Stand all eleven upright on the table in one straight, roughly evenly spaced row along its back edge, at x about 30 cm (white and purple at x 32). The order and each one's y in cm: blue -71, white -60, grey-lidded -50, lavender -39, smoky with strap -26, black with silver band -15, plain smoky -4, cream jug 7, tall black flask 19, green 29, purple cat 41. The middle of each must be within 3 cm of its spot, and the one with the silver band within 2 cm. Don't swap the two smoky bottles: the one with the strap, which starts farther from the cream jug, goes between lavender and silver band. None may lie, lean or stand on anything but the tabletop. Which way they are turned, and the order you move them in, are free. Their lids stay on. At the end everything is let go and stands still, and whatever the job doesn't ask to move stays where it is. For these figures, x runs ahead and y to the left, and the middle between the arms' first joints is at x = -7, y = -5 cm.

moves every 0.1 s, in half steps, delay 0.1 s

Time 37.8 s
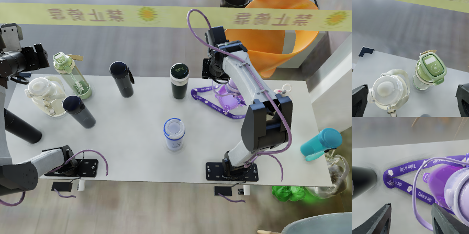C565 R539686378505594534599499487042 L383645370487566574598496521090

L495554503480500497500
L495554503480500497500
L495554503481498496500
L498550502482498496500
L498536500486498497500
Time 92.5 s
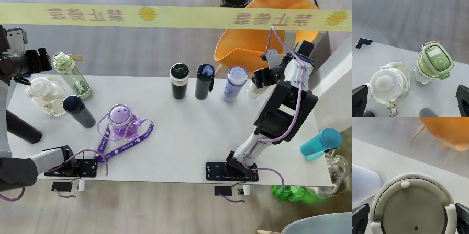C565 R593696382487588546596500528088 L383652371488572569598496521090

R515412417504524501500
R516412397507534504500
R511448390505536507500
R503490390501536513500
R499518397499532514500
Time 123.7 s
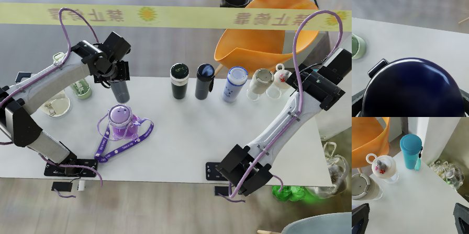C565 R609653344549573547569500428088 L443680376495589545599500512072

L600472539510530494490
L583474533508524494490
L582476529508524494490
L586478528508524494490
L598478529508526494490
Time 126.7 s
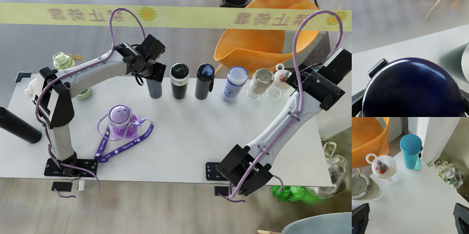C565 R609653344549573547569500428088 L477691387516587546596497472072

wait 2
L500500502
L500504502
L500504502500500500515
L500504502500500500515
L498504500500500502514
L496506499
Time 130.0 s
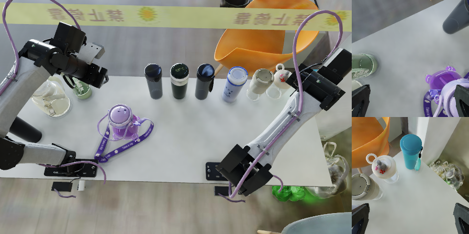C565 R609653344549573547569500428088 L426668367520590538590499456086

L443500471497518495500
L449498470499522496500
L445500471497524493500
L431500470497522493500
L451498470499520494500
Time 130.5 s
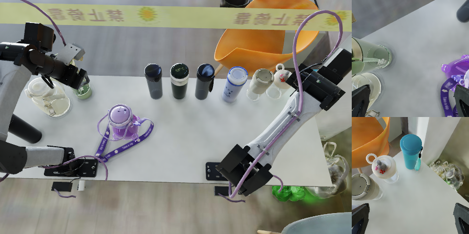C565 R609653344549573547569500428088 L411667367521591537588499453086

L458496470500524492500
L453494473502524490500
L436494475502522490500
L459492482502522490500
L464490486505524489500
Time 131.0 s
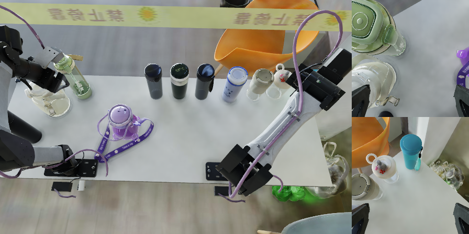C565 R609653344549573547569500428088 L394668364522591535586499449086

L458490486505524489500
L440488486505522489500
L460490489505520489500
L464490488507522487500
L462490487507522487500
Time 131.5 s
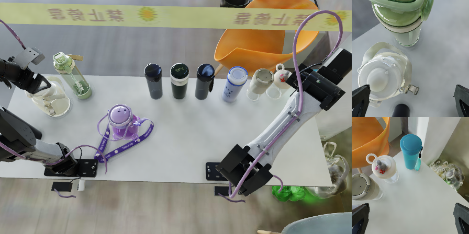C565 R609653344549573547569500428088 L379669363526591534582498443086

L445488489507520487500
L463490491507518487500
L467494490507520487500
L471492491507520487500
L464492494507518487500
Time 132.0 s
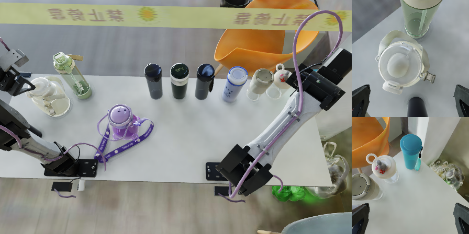C565 R609653344549573547569500428088 L365669363529590533578498437086

L472494496506516485500
L495502497506514485500
L508506500506512485500
L518508502506508485500
L518510502506506485500
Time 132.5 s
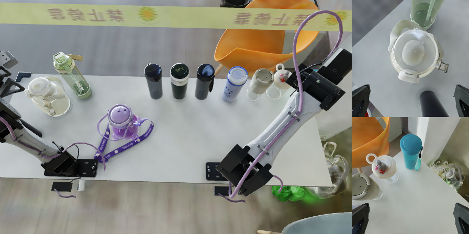C565 R609653344549573547569500428088 L357672363532590531572499431086

L516510504506504485500
L519512504503502486500
L521512505503500486500
L526514504504500484500
L526510504503500486500
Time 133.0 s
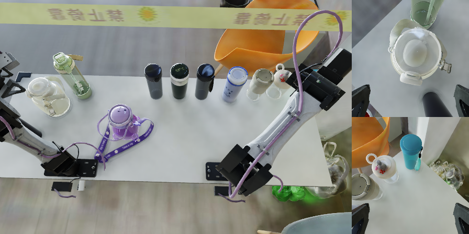C565 R609653344549573547569500428088 L356675364533589531571498429086

L524502503503500486500
L524498503505500487500
L526496502503500486500
L527496500503500486500
L527496500504500484500
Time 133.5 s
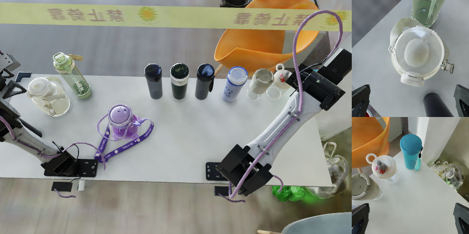C565 R609653344549573547569500428088 L356676365533589531571499429086

L525496500503498486500
L521494499502498490500
L515494497499500494500
L509492496
L503494497
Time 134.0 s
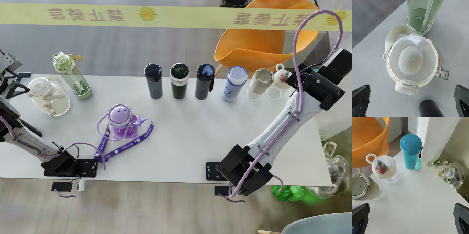C565 R609653344549573547569500428088 L359676365538587532571495429086

L498494498
L498494500
L496494499
L496494501
L496494501
L496496501
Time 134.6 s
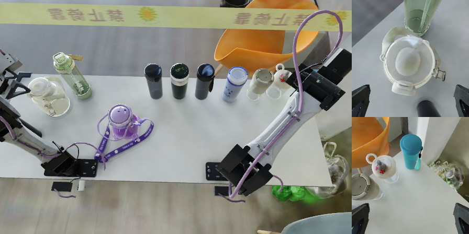C565 R609653344549573547569500428088 L359676365539586532570494429086

L498498500
hold
hold
hold
hold
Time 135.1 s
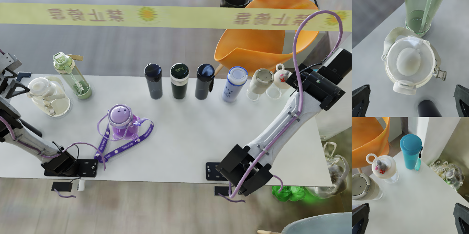C565 R609653344549573547569500428088 L359675365538587532571495429086

L501510504500498500488
L503518507500498500488
L508530512500500500510
L513538515500500500516
L519554525500500500509
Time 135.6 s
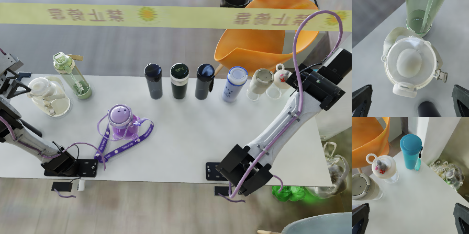C565 R609653344549573547569500428088 L361678366538587532571495430089

L522564530
L520564531
L514558530
L504542526505498505500
L501534521505498505500
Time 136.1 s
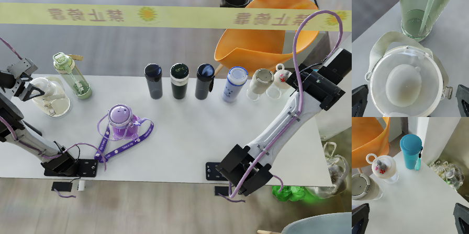C565 R609653344549573547569500428088 L365688369540587531570493429090

L501522515
L500516510
L499512506
L502510502
L502510500
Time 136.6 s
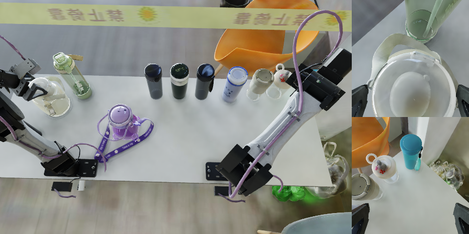C565 R609653344549573547569500428088 L365690371538587533571495430090

L502510498
L502508498498500500460
L500506498498500500460
L498508500498502502460
L498508500498502502460
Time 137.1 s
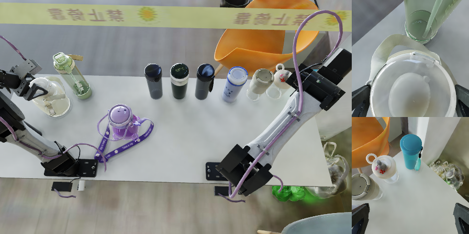C565 R609653344549573547569500428088 L366690371538586533571495430083

L498508500498502500460
L497488497
L495470497
L507438485
L521408478502500500490
L546412461502502498490
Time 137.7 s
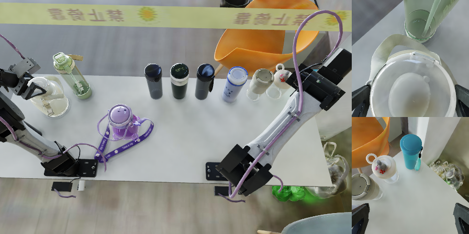C565 R609653344549573547569500428088 L366686370537587531571495430083

L566422445502504498490
L578436438502508498490
L558460452499504496490
L560478454497506493490
L564486455497506493490
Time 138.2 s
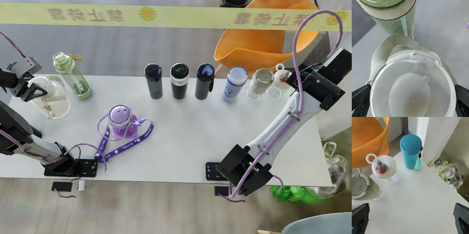C565 R609653344549573547569500428088 L376676362537588531569497427083

L575486450501508496490
L558478462503504497490
L561476475
L571480488501500496490
L588482494
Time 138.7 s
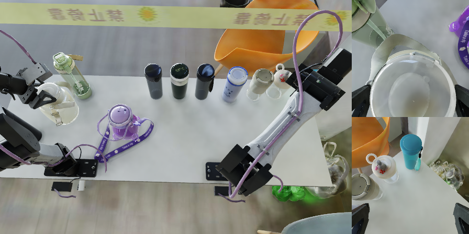C565 R609653344549573547569500428088 L388675354539588528564496424083

L586478510501496496490
L580476529503490497490
L572478545503486497490
L544482541505484497490
L537478552507480497460
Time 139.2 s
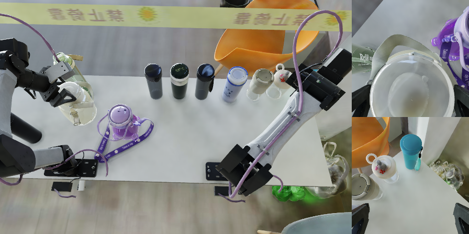C565 R609653344549573547569500428088 L407673355541588524560494420081

L541476565507480497460
L556472577508482500460
L542470569511484498490
L539468573513480497490
L544468576513478497490
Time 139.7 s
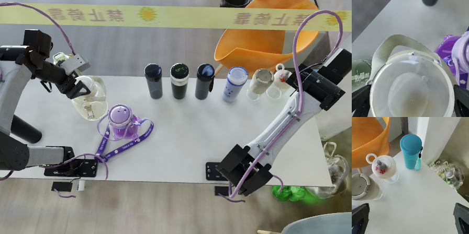C565 R609653344549573547569500428088 L417673362539589523564492424081

L558468585513480499490
L545470572515484497490
L545472574515478497490
L551474573515476497490
L565474585515474497490
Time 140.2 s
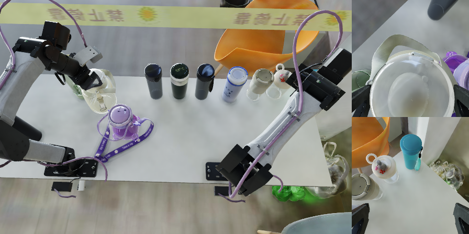C565 R609653344549573547569500428088 L426673370535590525570492429081

L551474573515480495490
L549478573518474494490
L553482572517468496490
L563484576517468496490
L570498580518468494490
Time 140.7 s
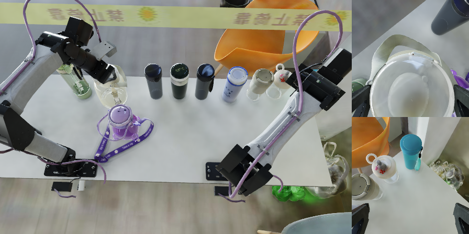C565 R609653344549573547569500428088 L437676377530591528577494437081

L558504577520466494490
L544500568520470494490
L530504558520474492490
L519506552518480492490
L514512544518484494490
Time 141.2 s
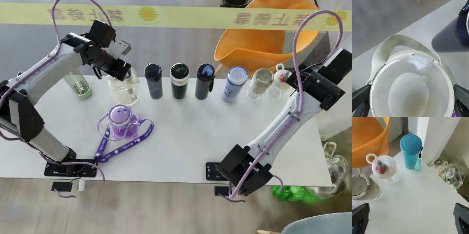C565 R609653344549573547569500428089 L447683384526590534586495448081

L511508540515488495490
L512506536515492495490
L510500535515494495490
L511500533515494495490
L511500533513496495490
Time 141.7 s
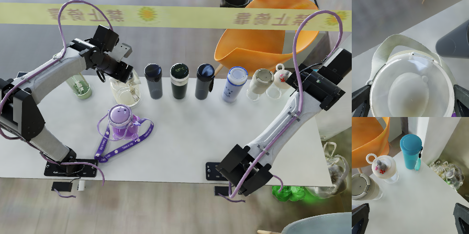C565 R609653344549573547569500428089 L447688385524590535587495451081

L511498531513496495490
L509498531513496495490
L509500531513496495490
L509496531513496495490
L508496527511496496490
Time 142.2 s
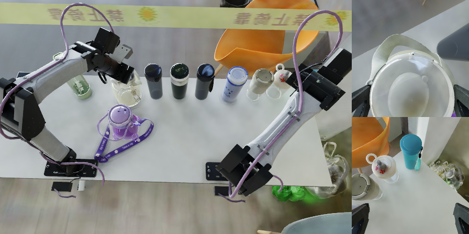C565 R609653344549573547569500428089 L448690386525589537587495452081

L505494522509498496490
L505494522509498498490
L503494521509498498490
L503494521509498498490
L504494519509498498490
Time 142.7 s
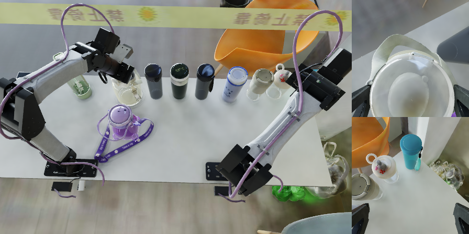C565 R609653344549573547569500428089 L448690386526589538587495452081

L502494517507498497490
L501494513
L500494508
L501494504
L502494502
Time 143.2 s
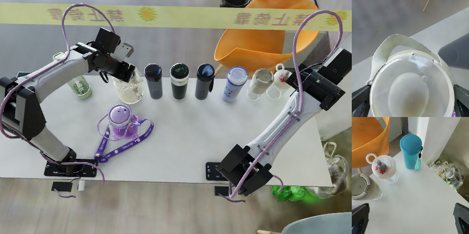C565 R609653344549573547569500428089 L449690388526588540588496452081

L502496502
L500496500
L500496500
L500496500
L500496500
L500496500
hold
L500496500
hold
L500496500
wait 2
L502496500
hold
L500500500
L500502500
L500502500500500500514
L502502500500500500510
L500502500500500500509
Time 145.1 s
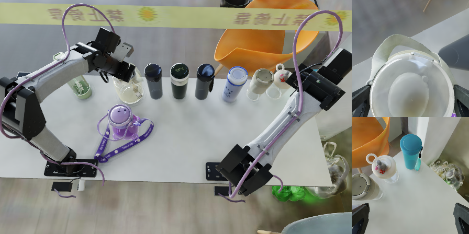C565 R609653344549573547569500428089 L449690389526587541588496452085

L499506496
L497508493
L495508493
L491490486
L488474479
L478448454495502503492
L468426435495502503492
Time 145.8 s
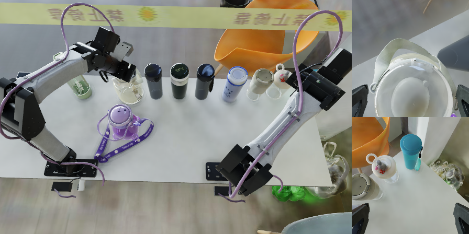C565 R609653344549573547569500428089 L448686388527587542588496452086

L460436415495504503460
L458458406493506505460
L457486400490506508475
L469516421486506509494
L471524421483506511489
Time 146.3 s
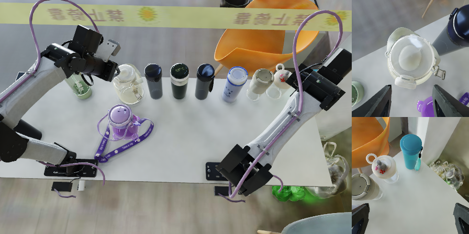C565 R609653344549573547569500428089 L442672375529584545587496452040

L469522419483506511491
L463516403483506511500
L471512421486506509500
L469516421486504509500
L465528418483502511500
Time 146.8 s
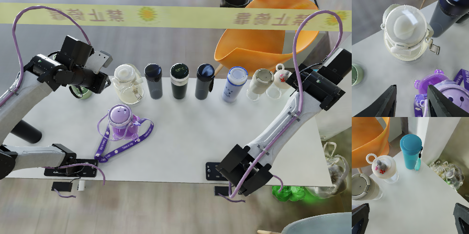C565 R609653344549573547569500428089 L437670362529586542586496449031

L460532405481500512500
L466526424485498511500
L466532426486496509500
L467544431485494511500
L465548428483494511500
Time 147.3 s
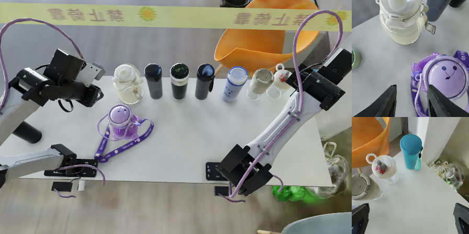C565 R609653344549573547569500428089 L432671349528587540586496449031

L471538446488494509500
L477544466488494509500
L485552478490496510500
L488554483490498510500
L492544488492500506500
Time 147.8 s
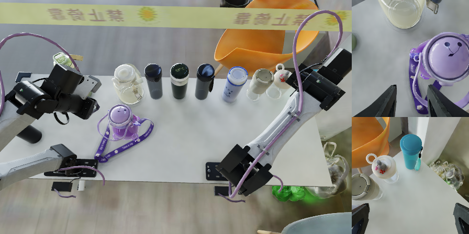C565 R609653344549573547569500428089 L428678340524590536588496452031

L495534495495500505500
L497528497
L498530498
L498530498
L497532497
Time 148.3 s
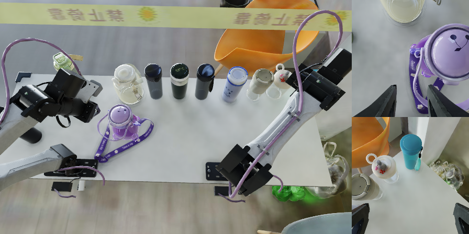C565 R609653344549573547569500428089 L428681340524590536588496452031

L497528497
L498522498
L498518498
L497516497
L497516495
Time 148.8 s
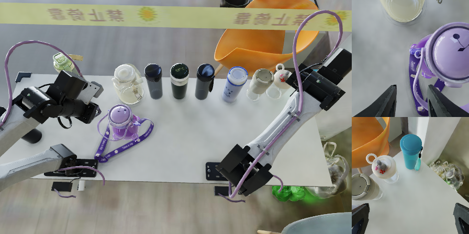C565 R609653344549573547569500428089 L428682340524590536588496452031

L497518495
L497514495
L498510498
L498506500
L498504500
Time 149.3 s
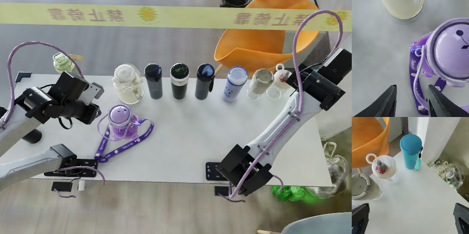C565 R609653344549573547569500428089 L428684340523591534588496452031

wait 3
L503504497500502500500
L505508495500506500500
L508516494500508500500
L509520496502508498500
L509538498502508498500
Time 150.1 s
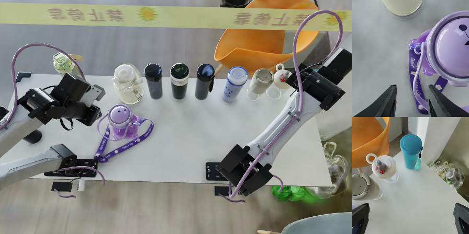C565 R609653344549573547569500428089 L428687339522592533587497451031

L508556500505506497500
L508558502505504497500
L509550506505504495500
L511528513508502494500
L513518513508502494500
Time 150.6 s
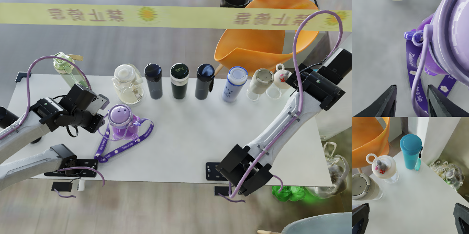C565 R609653344549573547569500428089 L427699337521593531586497449031

L512506511508502494500
L508500510505502495500
L507496506505502495500
L505496505
L503496503
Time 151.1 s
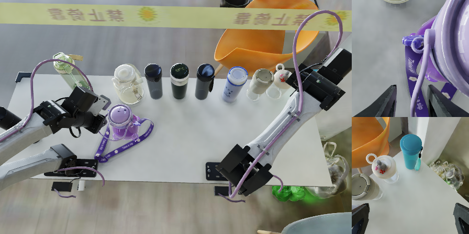C565 R609653344549573547569500428089 L428702338523592533586497449031

L503496503
L504496501502502498470
L502498498500502498470
L502498498500502500489
L502498500500500500494
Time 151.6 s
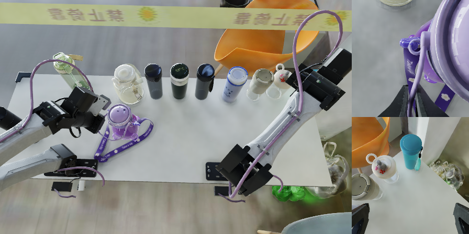C565 R609653344549573547569500428089 L429701338524591534586497448007

L502498500500500500494
L500498500500500500494
L500480500
L500462500500498500494
L499442504
L500428510503494497494
L503440513505496495494
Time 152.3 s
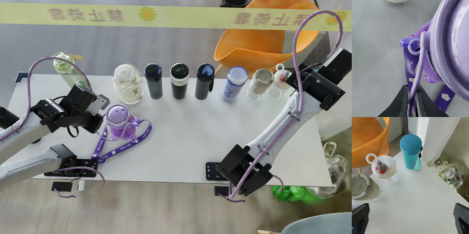C565 R609653344549573547569500428089 L428696338522592532585497448007

L504462509503496495494
L501480506
L500484508
L506480512505496495494
L507480514505498495494
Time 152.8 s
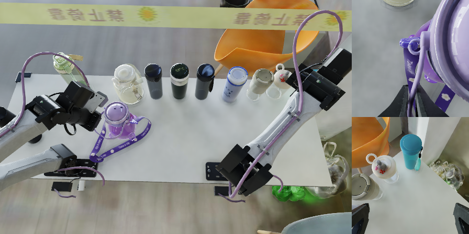C565 R609653344549573547569500428089 L427694337521592532586498449007

L508480512505498495494
L506486510505498495494
L505492505
L503496505
L503496505
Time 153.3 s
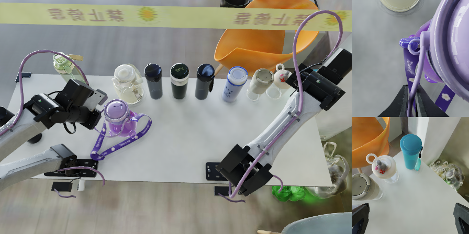C565 R609653344549573547569500428089 L428692338522592533586497449007

L503496505
L503498503
L503498503
hold
hold
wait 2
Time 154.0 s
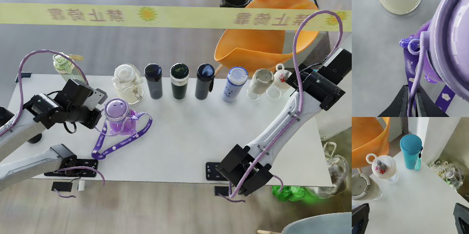C565 R609653344549573547569500428089 L428692339523591534586497450007

hold
L495486503500502502494
L490470508500504502495
L475444519498518502494
L466432525498530502494
L460440524495544505495
L464454514493558505494
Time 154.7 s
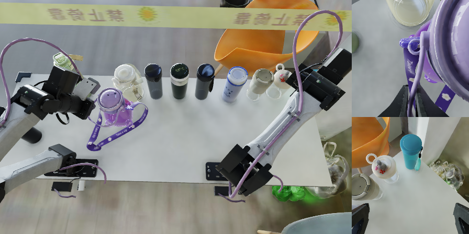C565 R609653344549573547569500428089 L423681346525589538586498449007

L458468503489556504495
L450472495487548501495
L456474488488540499495
L454478479489524495495
L451484472487508493495
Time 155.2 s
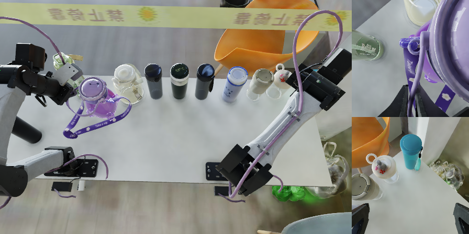C565 R609653344549573547569500428089 L408671353526590534577502436007

L452488468488496491495
L450490468488486489495
L450490468489476487495
L448494467489468487495
L449494470489466485495
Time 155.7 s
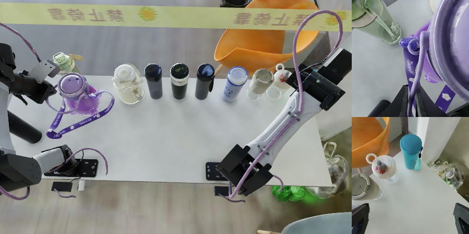C565 R609653344549573547569500428089 L393668351519591538586503450007

L456498469491464486495
L457498472491462484495
L459500472493460484495
L459498474493456484495
L458502478493456484495
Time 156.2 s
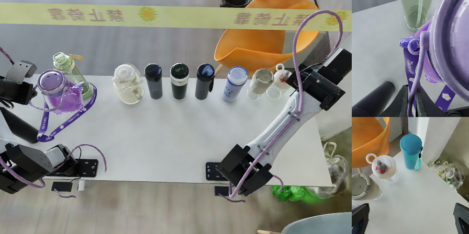C565 R609653344549573547569500428089 L378666347507590542597503477007

L455502479493454486495
L448506484495452487495
L443506487496452489495
L437506496498450489495
L434506501498450491495
